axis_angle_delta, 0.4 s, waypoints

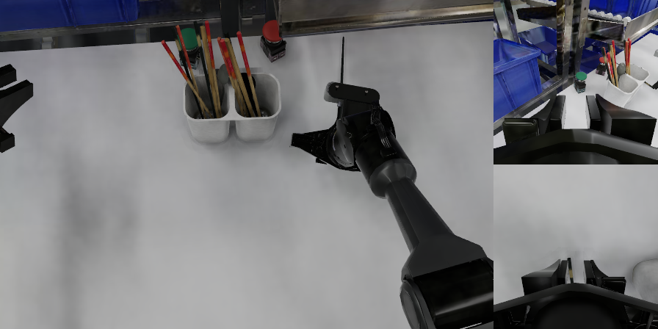R 447 -174 39, 21 4 -98, 15 99 7, 22. L 466 276 262, 65 -63 -44, -66 -75 9, 21. Camera 108 -30 1019, 31 0 -95, 1 -100 0

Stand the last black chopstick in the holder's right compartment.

right position: 1.4 -0.9 -0.2; rotation: -0.61 -0.57 0.56 6.2; gripper: 2.2
left position: 0.0 0.0 0.0; rotation: 0.04 0.84 -0.54 0.1; gripper: 2.1
